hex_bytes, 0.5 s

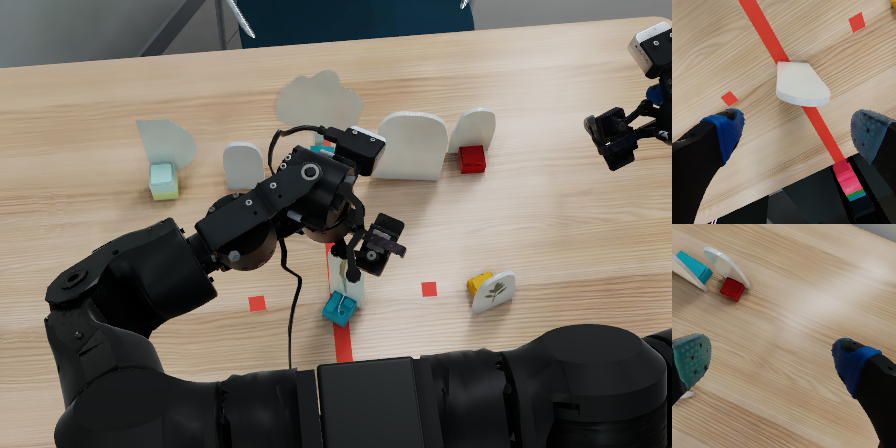R 317 897 584, -33 74 59, 87 0 49, 76. L 2 942 445, 11 97 20, 90 -1 -44, 72. Camera 1120, 0 90 44, 100 0 0

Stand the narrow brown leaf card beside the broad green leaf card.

8008008008008008002BF7D685A8018087D684637E
